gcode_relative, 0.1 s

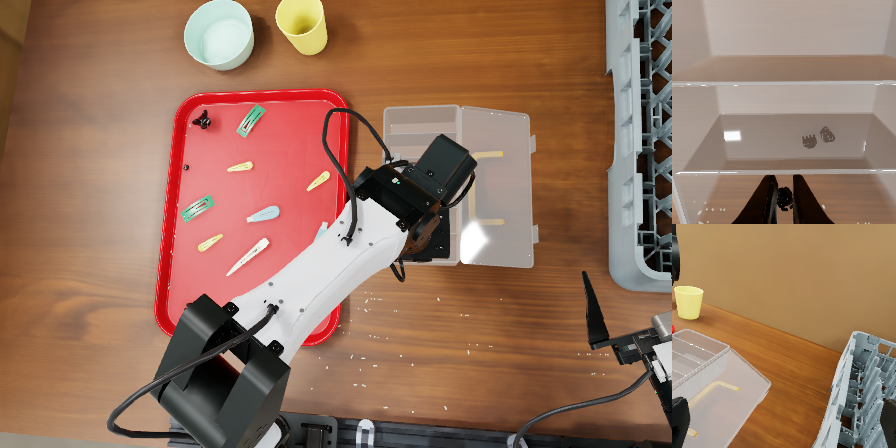R 237 -194 206, 94 34 -2, 34 -92 22, 94. L 281 50 64, 1 -1 -100, 2 -100 1, 10. Camera 149 3 869, 19 19 -96, 5 -98 -18

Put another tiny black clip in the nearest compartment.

T2 G91 G1 X0.4 Y0.1 Z-0.9 A0.2 B0.2 C0.0 S23.4
